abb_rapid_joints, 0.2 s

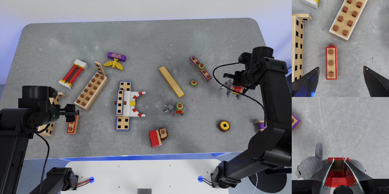R joints -15 98 86 -57 1 1, 380 -414 139, 30 -11 -95, -29 -96 2, 13. L joints 1 61 65 -68 0 0, 240 298 197, 42 -1 -91, -2 -100 0, 61. Camera 5 -8 847, 41 0 -91, -1 -100 0
T_ROB_R: MoveAbsJ [-14.6,97.9,86.0,-57.2,1.4,0.9], vmax, fine, tool0;
T_ROB_R: g_MoveTo 13.3;
T_ROB_L: MoveAbsJ [0.6,60.9,65.0,-67.6,0.1,-0.1], vmax, fine, tool0;
T_ROB_L: g_MoveTo 60.9;

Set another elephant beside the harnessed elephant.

T_ROB_R: MoveAbsJ [-11.4,90.3,76.7,-47.6,2.3,1.5], vmax, fine, tool0;
T_ROB_R: g_MoveTo 0.0;
T_ROB_L: g_MoveTo 61.4;
